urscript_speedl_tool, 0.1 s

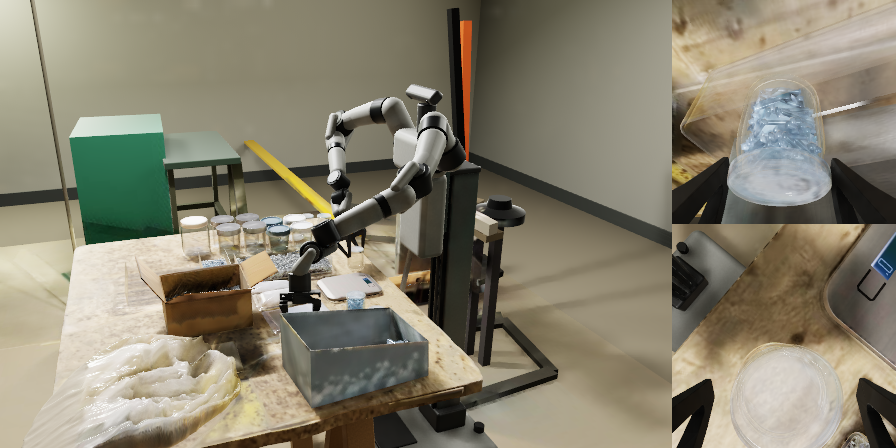R 63 773 1846, 32 87 -37, -52 -17 -84, 84. L -89 758 1323, 2 94 -34, 100 1 7, 57. Camera 831, 0 34 94, 100 0 0

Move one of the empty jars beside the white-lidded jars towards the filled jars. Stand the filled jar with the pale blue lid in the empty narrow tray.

speedl(in_tool([-0.013, -0.008, 0.007, -0.14, 0.22, 0.18]), a=5) # right
rq_move(17) # right
speedl(in_tool([-0.008, -0.002, -0.036, 0.03, 0.01, 0.05]), a=5) # left
rq_move(56) # left
